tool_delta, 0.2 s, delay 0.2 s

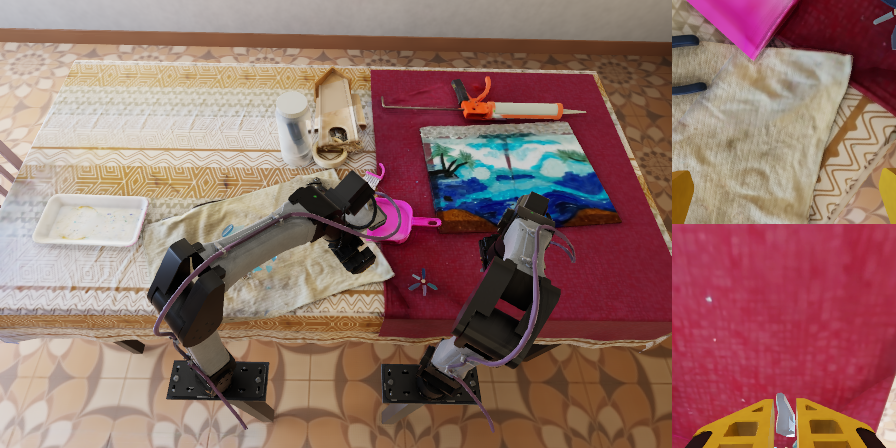R 366 870 387, 6 99 11, 5 11 -99, 7. L 40 807 417, 29 93 22, 56 2 -83, 93. Camera 955, 1 87 50, 100 -1 0

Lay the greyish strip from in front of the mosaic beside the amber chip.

R409507509498494456493 L415429487496480506500
